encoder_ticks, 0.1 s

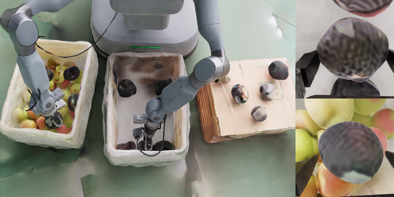R joints 37 47 -134 80 2 14 -26, 414 -438 166, 0 -7 -100, 69 73 -5, 99. L joints -6 -80 102 -66 -59 28 -8, 525 10 62, 41 -15 -90, -91 -7 -41, 83. Camera 933 -4 1924, -34 1 -94, -2 100 2
2473,2586,521,2962,2074,2206,1758,99,1981,1141,3210,1295,1380,2369,1954,83

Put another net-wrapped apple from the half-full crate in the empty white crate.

2459,2584,531,2953,2071,2206,1758,99,1989,1136,3213,1306,1382,2364,1957,41
